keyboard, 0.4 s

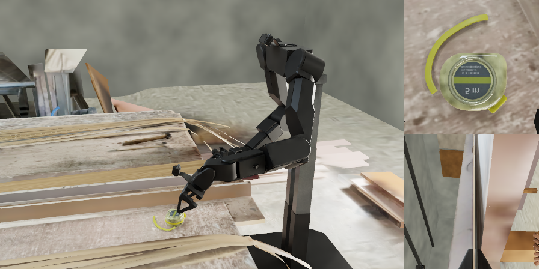R 32 797 1801, -88 -1 -47, -1 100 0, 2. L -65 714 1254, -56 82 11, 20 0 98, 99. Base. Camera 803, 0 34 94, 100 0 0

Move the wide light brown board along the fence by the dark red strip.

R> a2 r3 s2 z28 L> f3
